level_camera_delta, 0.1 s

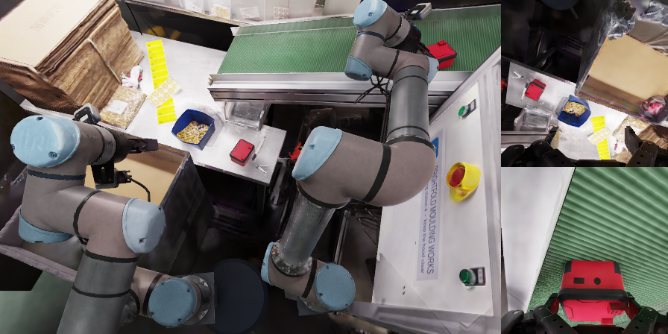R 564 577 675, 86 50 6, -14 12 98, 88. L -316 573 341, -3 87 48, -100 1 -8, 88. Camera 998, -2 90 44, 100 2 0

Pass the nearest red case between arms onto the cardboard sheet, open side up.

R503500500501499500460
